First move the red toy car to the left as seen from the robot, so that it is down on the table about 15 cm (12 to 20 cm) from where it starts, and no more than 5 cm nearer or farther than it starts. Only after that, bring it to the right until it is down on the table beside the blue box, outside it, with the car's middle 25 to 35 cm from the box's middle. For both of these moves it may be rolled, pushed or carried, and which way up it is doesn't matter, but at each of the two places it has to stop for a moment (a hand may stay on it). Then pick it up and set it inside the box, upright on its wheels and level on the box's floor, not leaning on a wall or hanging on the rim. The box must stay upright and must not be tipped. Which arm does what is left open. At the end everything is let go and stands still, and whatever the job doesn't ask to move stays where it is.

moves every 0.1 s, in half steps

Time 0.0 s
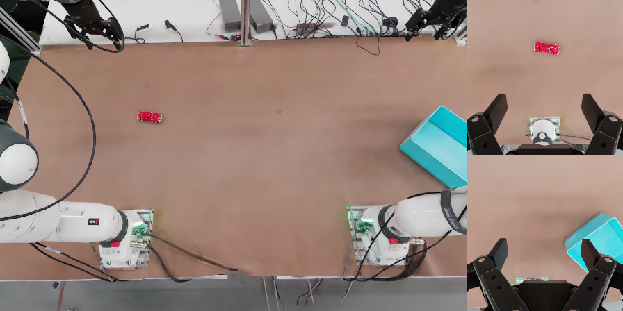C570 R654660410505600495600495501087e645595293 L393653400497600494600503496088e384593285

L500524500500514500500
L501546497500526500500
L501572497501542497500
L502586495501550497500
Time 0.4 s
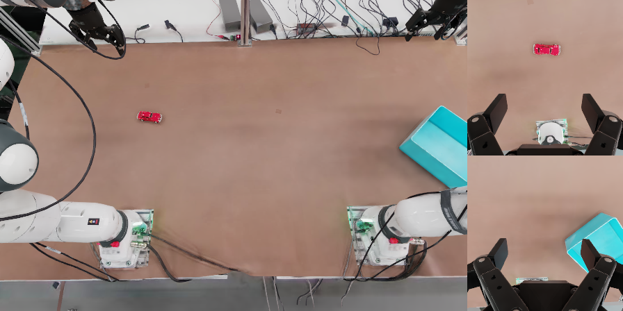C570 R654660410505600495600495501087e645595293 L393660401497600494599502483088e384593285

L504590489501554497500
L504588485501554497500
L504584485503556496500
L506582484503556496500
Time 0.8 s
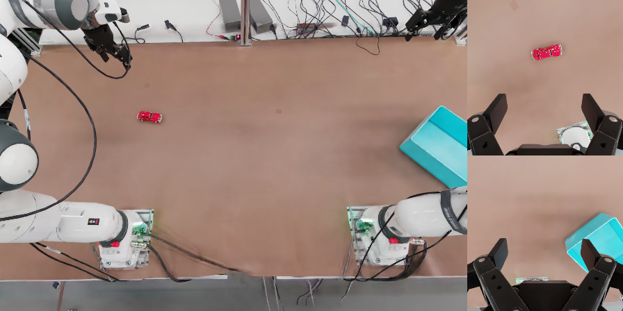C570 R654660410505600495600495501087e645595293 L393675401497600495590501457088e384593285

L505582482503556496500
L507580481503556496500
L505580482503556496500
L506580484503556496500
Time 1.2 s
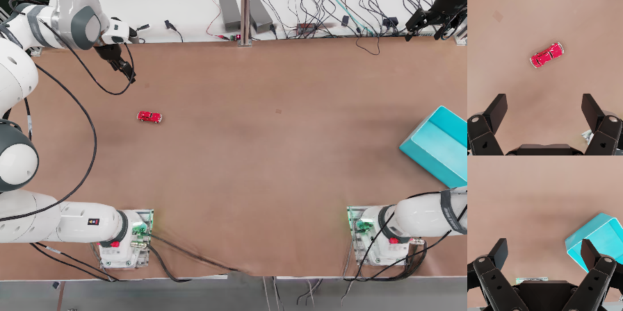C570 R654660410505600495600495501087e645595293 L393689399497600496575500434088e384593285

L507582486503554496500
L507584488503554496500
L507586490503556496500
L508588494501556497500
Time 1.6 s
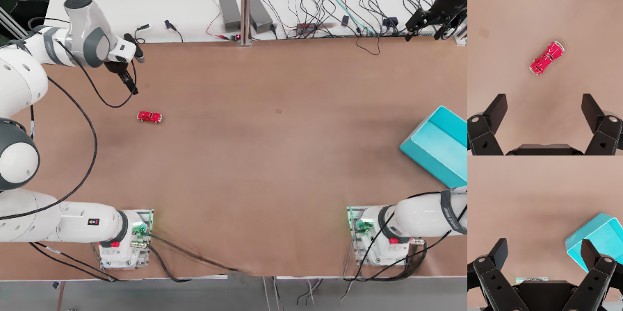C570 R654660410505600495600495501087e645595293 L393702398497600498554500416088e384593286

L506590495500556496500
L507590497500556496500
L507590497500554496500
L507588497502554495500
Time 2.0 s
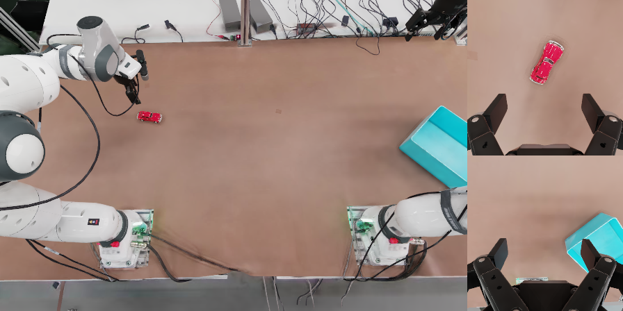C570 R654660410505600495600495501087e645595293 L394716397497600498528499404088e384595291

L508588498502554495500
L508586498502554495500
L508560498500538496500
L508554498500534496500
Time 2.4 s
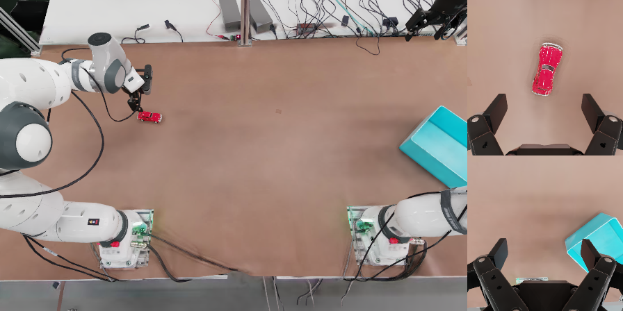C570 R654660410505600495600495501087e645595293 L394728397498600499504499400088e385597297

L506546499500532496500
L506542499502530495500
L506540499502524495500
L504536500500518496500
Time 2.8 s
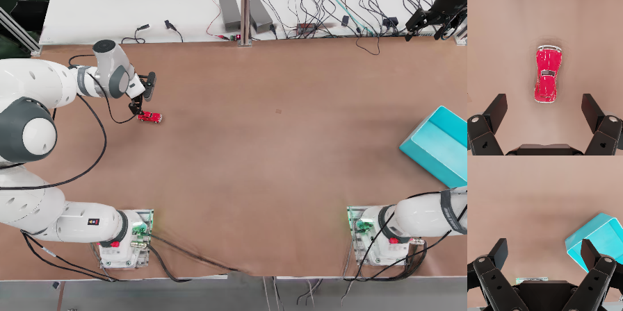C570 R654660410505600495600495501087e645595293 L394735396498600499490499401088e385599300

L504530500500514496500
L504524500500512496500
L504516500502508495500
L504514500502506495500
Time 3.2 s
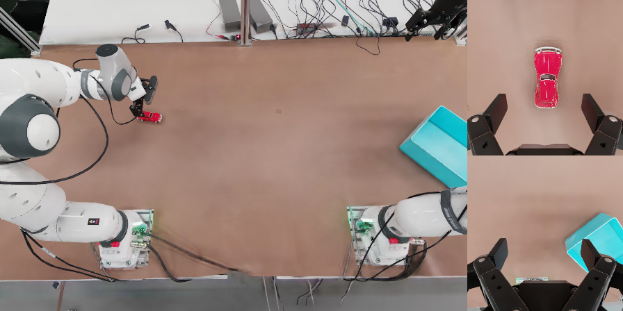C570 R654660410505600495600495501087e645595293 L394739396498600499485499401088e385600303

L504516500
L504518498
L504516498
L504512498
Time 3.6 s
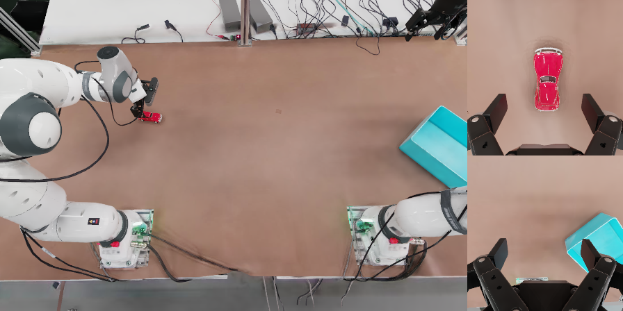C570 R654660410505600495600495501087e645595293 L394741396499600499484499401088e385600304

L504506500
L504502500
hold
hold
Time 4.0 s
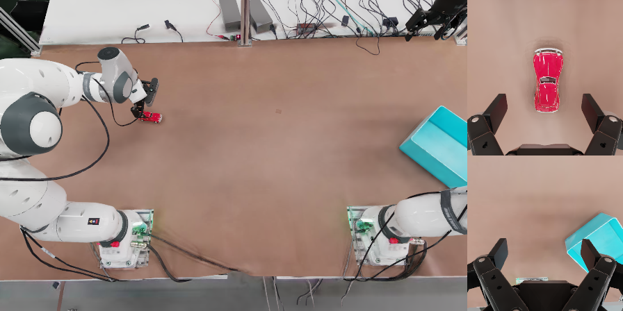C570 R654660410505600495600495501087e645595293 L394741396499600499484499401088e385601304

hold
hold
L494520496
L486540493500502500500
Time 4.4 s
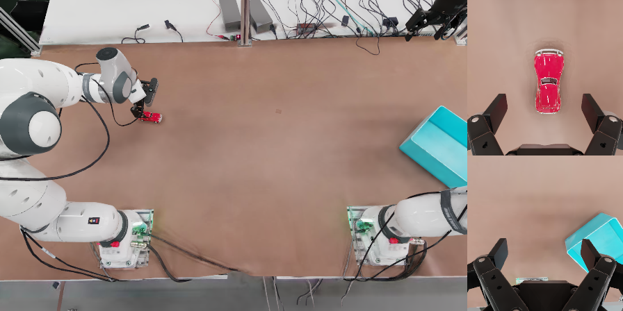C570 R654660410505600495600495501087e645595293 L394742396500600500483500401088e384601305

L484556494
L487560495498504501500
L491552500
L495542503
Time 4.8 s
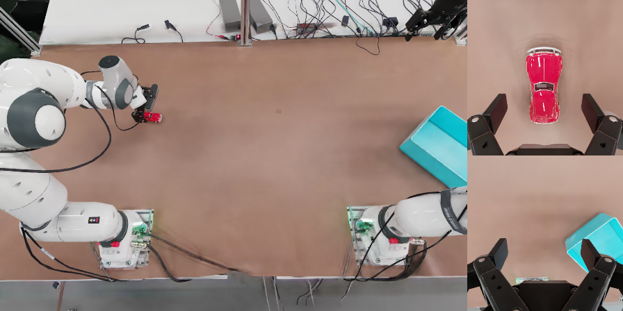C570 R654660410505600495600495501087e645595293 L393750395501600499482500402088e384604309

L495532504
L496524506
L496520506
L495518509
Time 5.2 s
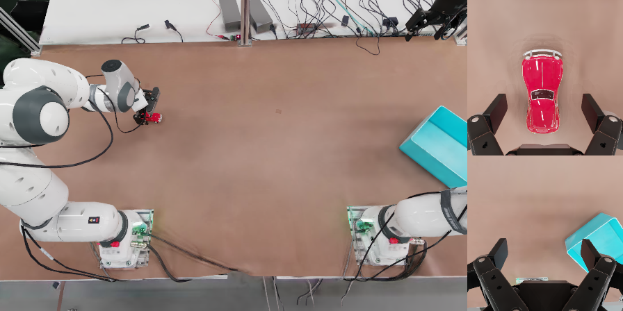C570 R654660410505600495600495501087e645595293 L393754395501600499482499402088e384605312

L495520509
L495520509
L495518509
L495512509501502502460
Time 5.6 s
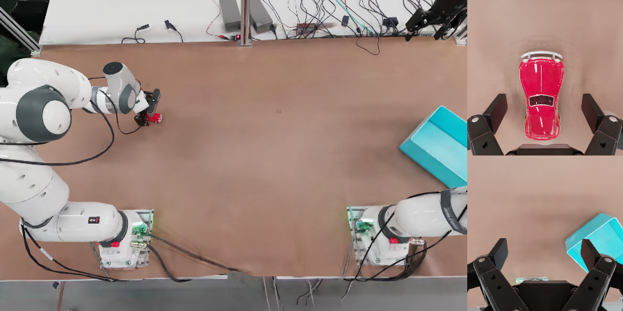C570 R654660410505600495600495501087e645595293 L393757394501600499482500402087e384606313

L493506510502502504460
L493502510502502504460
L495502509499502503460
L494502507499502503460
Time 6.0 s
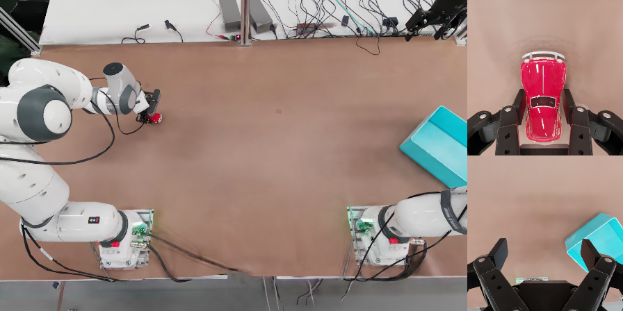C570 R654660410505600495600495501087e645595293 L393757395501600500482500402044e384607314

L494502507499502503460
L494502507499502503460
L494502507499502503460
L494502507499502503460
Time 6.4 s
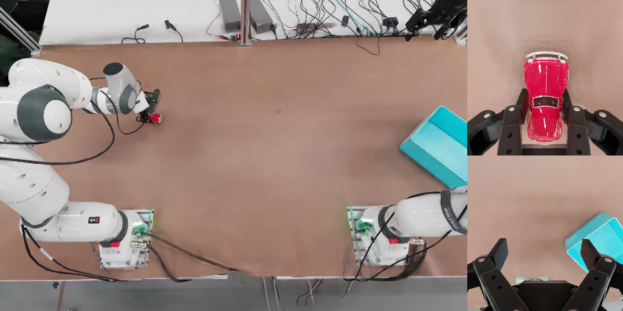C570 R654660410505600495600495501087e645595293 L393757395501600500482500402041e384607314

L494502507
L494502507
L494500505
L494500505
L495500504
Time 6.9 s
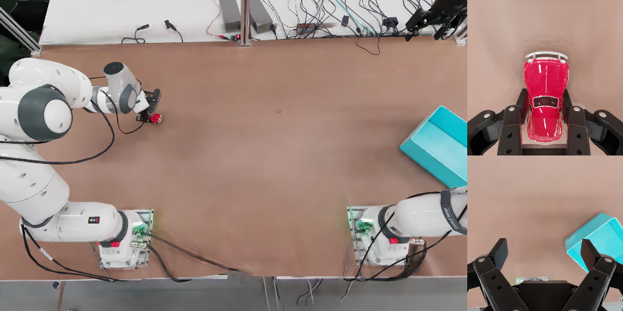C570 R654660410505600495600495501087e645595293 L393757395501600500481500402041e383607314

L496500502
L496500502
L496500502
L496500502
L496500502
L496500502
L496500502
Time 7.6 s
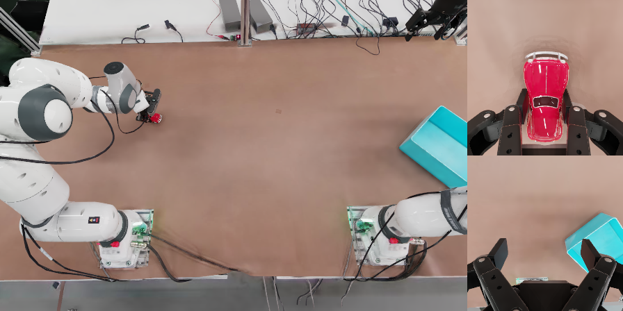C570 R654660410505600495600495501087e645595293 L393757396501600500481500402041e383607314

hold
L492478502
L489454501
L462444500
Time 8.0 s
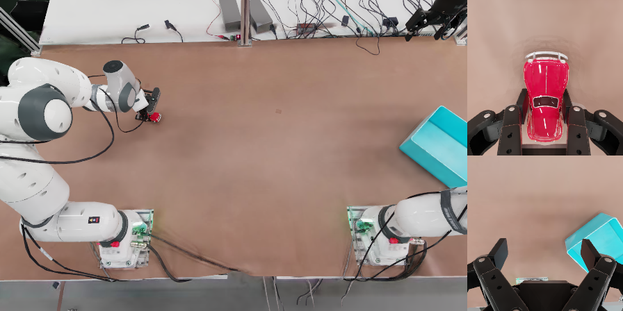C570 R654660410505600495600495501087e645595293 L391756397500600500481500402041e383607314

L438436494
L431440486
L422450479
L420462476
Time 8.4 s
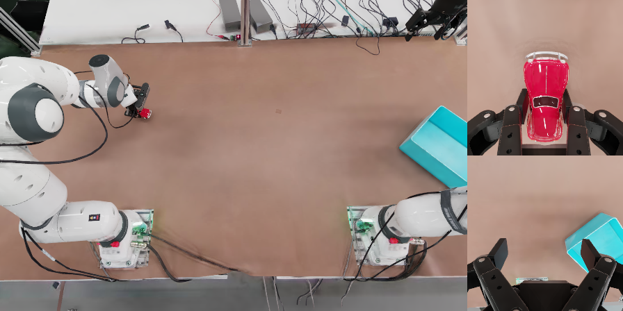C570 R654660410505600495600495501087e645595293 L380751399500600500482500402041e380605312

L431472475
L428476474
L426478475
L447478476
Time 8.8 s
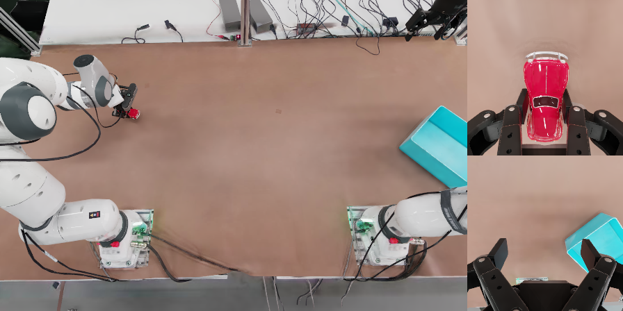C570 R654660410505600495600495501087e645595293 L366751398499600500482499402041e376605311

L449484480
L452488483
L468490484
L472502487
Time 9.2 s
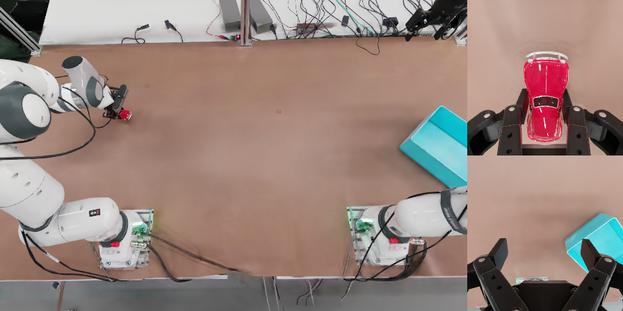C570 R654660410505600495600495501087e645595293 L357751397498600500481499402041e373605311

L480510490
L488514493
L494520496
L500522500
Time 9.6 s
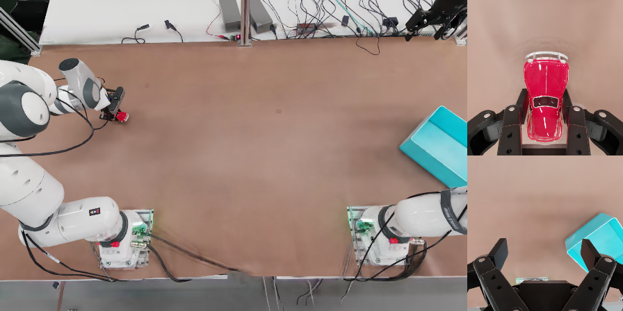C570 R654660410505600495600495501087e645595293 L353753395499600498481498402041e371606312

L504522503
L507520501
L508518503
L510512502
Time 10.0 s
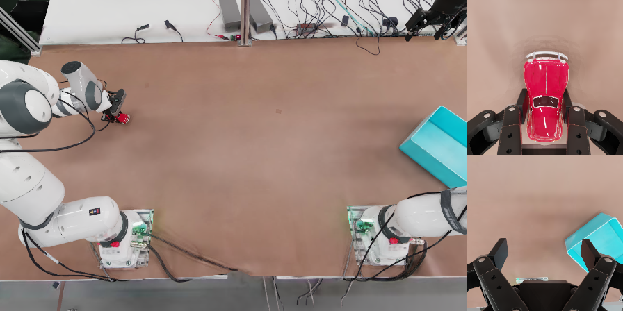C570 R654660410505600495600495501087e645595293 L353757395499600498481498402041e370608314

L508510503
L510512502
L510512502
L510512502
L510512502
L510512502
L510512502
L510512502
L510512502
L510512502
L510512502
L510512502
L510512502
L510512502
L510512502
L510512502
L510512502
L510512502
L510512502
L510512502
L510512502
L510512502
L510512502
L510512502
L510488502
L510462502
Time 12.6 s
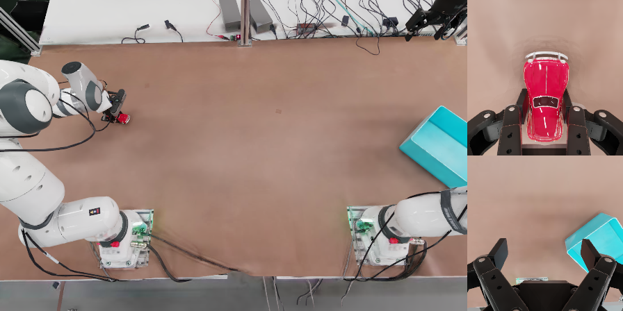C570 R654660410505600495600495501087e645595293 L353757395499600498481498402041e371608314

L541442498
L574422492
L602428483501494497490
L622440474501488497490
